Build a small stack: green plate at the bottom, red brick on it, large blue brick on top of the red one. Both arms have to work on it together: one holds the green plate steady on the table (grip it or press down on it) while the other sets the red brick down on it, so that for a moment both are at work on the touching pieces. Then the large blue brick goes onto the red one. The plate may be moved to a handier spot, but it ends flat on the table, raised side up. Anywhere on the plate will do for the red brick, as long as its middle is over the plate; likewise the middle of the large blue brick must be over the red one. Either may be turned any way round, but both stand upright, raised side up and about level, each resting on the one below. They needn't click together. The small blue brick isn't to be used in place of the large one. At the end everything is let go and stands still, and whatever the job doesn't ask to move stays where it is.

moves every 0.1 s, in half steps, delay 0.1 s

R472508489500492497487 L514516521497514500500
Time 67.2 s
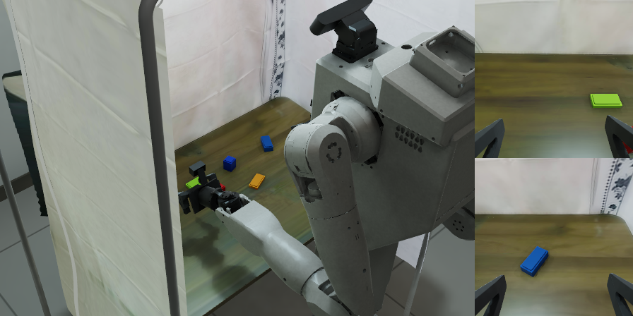C541 R560855697436536568574503568089e663845577 L470857619439537570575499566089e578846503

R448514483498488493487 L526530540494526500500
R453510487500488494492 L520530534496524502500
R457506494501492496489 L510522525496520502492
R451510488500490494488 L513522525496522502492
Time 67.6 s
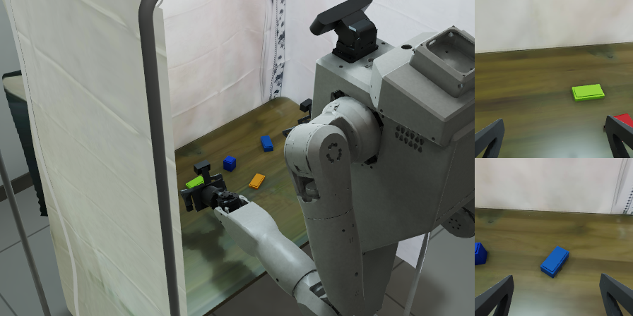C541 R550857693431538562568502574071e661847580 L474861625450539577584500554086e572846501

R435514479498488493493e484516536 L517522532496524502495
R459508492501494496500 L505516518496514502500
R464504498501494496488 L504512514496514502500
R456512492501492493488 L511514518496522502500
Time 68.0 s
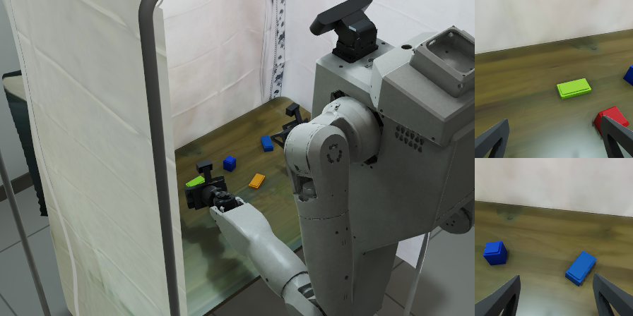C541 R539859688428541556562501578059e657849586 L477864630460541582590502543080e564847499

R437518481498488493493 L513518522496526502500
R459504492500494497500 L499512510496514502500
R461502495501494496488 L500508508499514501492
R453512490501492493488 L508510512497520500492
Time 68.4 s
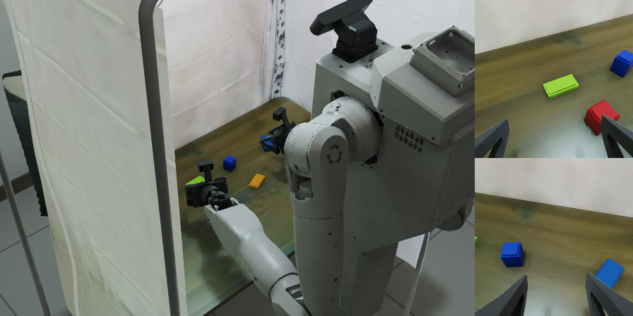C541 R528862684426545550556500583043e652851591 L480867634473544586596503528075e554847497

R434514481500488494492 L511514515494526500495
R457504494501494499500 L497508506496516502500
R460504496500494497488 L496504504499514501500
R451514488500492494488 L503508508497520500500
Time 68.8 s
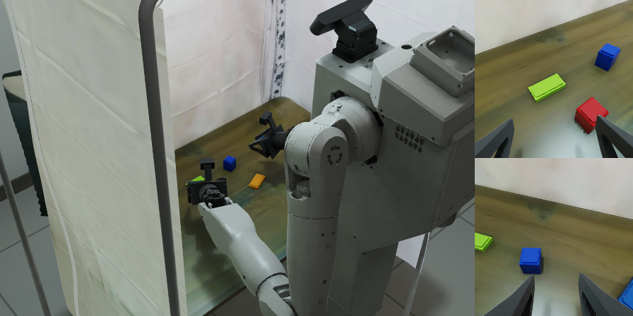C541 R519864681424546545550499586034e648853595 L481868636483545587598505517072e546846496

R434518481498490493493 L508514510496526499500
R456504492500494497500 L495506503497514503500
R457502497500494497488 L492502503497514503492
R450512490501492496488 L503504508497522500492
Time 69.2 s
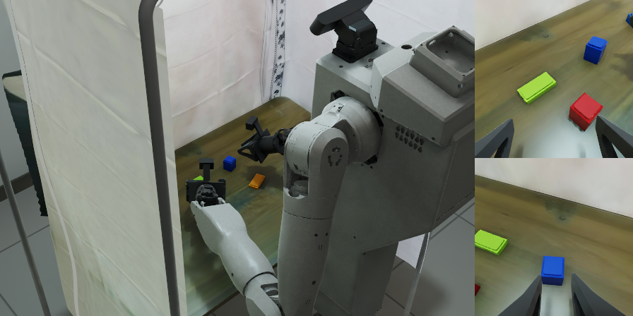C541 R508867677422549539545499589021e641854599 L482870638494548588600505504069e538845495

R438516482500488494493 L507510507496526499495
R437512484498484493492 L493506507495528503500
R441510490498484493492 L498508509495534503500
R453508498501484493491 L502510513495538503500
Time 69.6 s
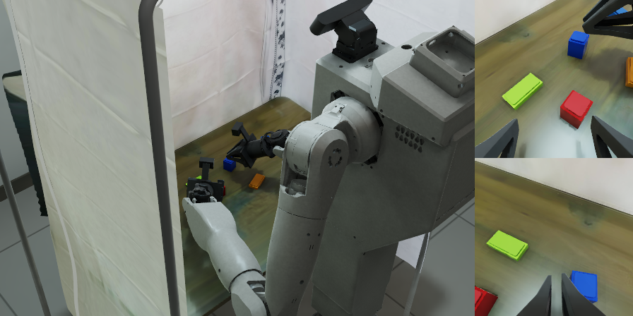C541 R496871670420553528533500594001e635855605 L486873640514551585598503482064e527843497

R463510502500482492500 L496510510495536503500
R473510506500482492500 L495508512495536503500
R475510507500482492500 L495508512493536502500
R485504508500490494500 L490504508496520502500
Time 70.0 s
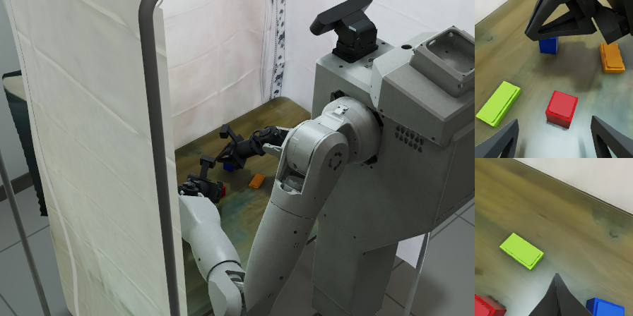C541 R489873669420558517520499598000e631855614 L488875642536555575590501456064e513840500

R488504508500492494500 L489502506497518503500
R486508504500490494500 L499508501499522501500
R486510501500490494500 L503514503496524502500
R492502512 L490500505499512501500
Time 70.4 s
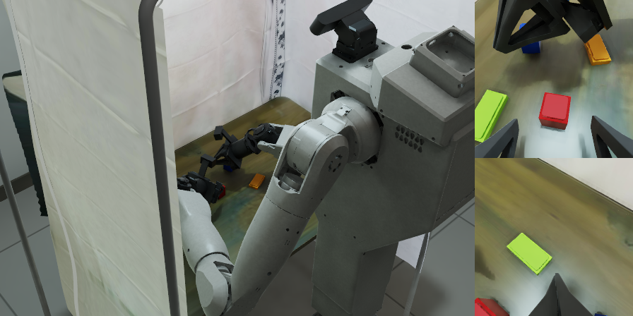C541 R486875667422561510512500599000e629854621 L489877643546557568583501444064e506838505

R493502507500496497500 L490498505499510501500
R493508505500492497500 L499504501499514501500
R490508508501492496500 L501510501497516500500
R491508510501494496500 L497508503497516500500
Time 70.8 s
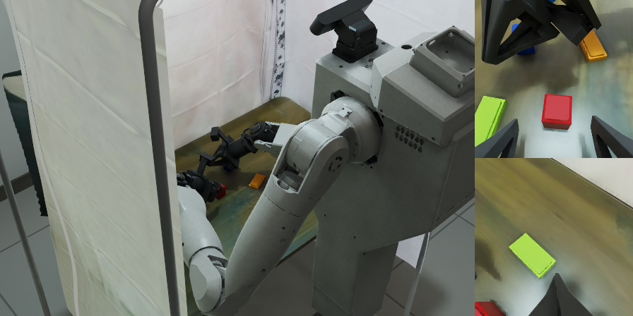C541 R484876667422563506507500600000e627854625 L489878644551558563578500437064e502837509

R493504510500496497500 L495504503499512501500
R498500509 L492500500500506503500
R502500507 L494498497
R503500505 L498502496
